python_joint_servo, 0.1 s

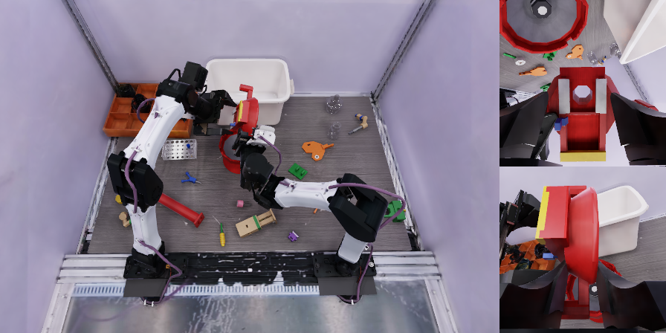R joints 57 99 57 52 58 10, 360 10 254, 100 -1 9, 2 -95 -32, 36. L joints -20 113 117 -67 19 -103, 416 62 248, 30 -46 -84, 92 -11 39, 86. Camera -171 7 968, 49 -1 -87, -1 -100 0
right.servo_j([1.002, 1.735, 0.988, 0.914, 1.017, 0.169])
right.gripper.move(0.036)
left.servo_j([-0.355, 1.976, 2.047, -1.163, 0.337, -1.793])
left.gripper.move(0.086)

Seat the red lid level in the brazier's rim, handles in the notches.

right.gripper.move(0.020)
left.servo_j([-0.357, 2.006, 2.046, -1.134, 0.331, -1.797])
